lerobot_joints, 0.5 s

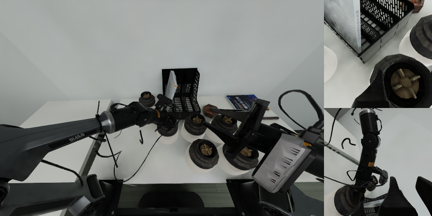R joints 58 34 -30 -28 0 -27, 142 -78 350, 53 85 0, 49 -31 81, 35. L joints -45 84 -55 2 24 -3, 285 20 155, 46 -45 -76, -70 -72 1, 74. Camera 1 40 539, 68 3 -73, 0 -100 -3
{"right_j1.pos": 58.2, "right_j2.pos": 33.7, "right_j3.pos": -30.1, "right_j4.pos": -28.2, "right_j5.pos": -0.3, "right_j6.pos": -26.9, "right_grip.pos": 35, "left_j1.pos": -45.2, "left_j2.pos": 83.7, "left_j3.pos": -55.3, "left_j4.pos": 2.4, "left_j5.pos": 23.6, "left_j6.pos": -2.6, "left_grip.pos": 74}

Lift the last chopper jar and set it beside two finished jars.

{"right_j1.pos": 58.1, "right_j2.pos": 33.6, "right_j3.pos": -29.8, "right_j4.pos": 5.3, "right_j5.pos": -0.3, "right_j6.pos": 6.9, "right_grip.pos": 36, "left_j1.pos": -45.2, "left_j2.pos": 84.9, "left_j3.pos": -53.8, "left_j4.pos": 5.4, "left_j5.pos": 17.9, "left_j6.pos": -4.7, "left_grip.pos": 100}
